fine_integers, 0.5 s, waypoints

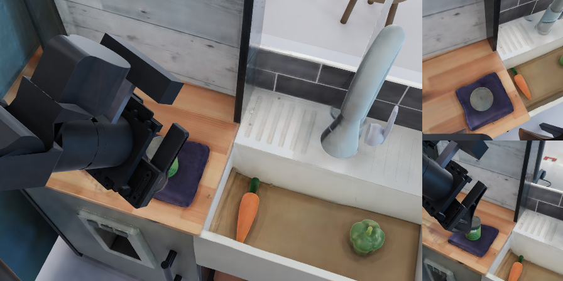R 217 -86 247, 59 -25 -77, -39 -92 0, 72. Camera -10 -259 766, 49 17 -86, 32 -95 0
21651,-8604,24680,27806,-5560,10005,7168

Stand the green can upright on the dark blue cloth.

21975,-8824,25914,27456,-5901,10239,7206
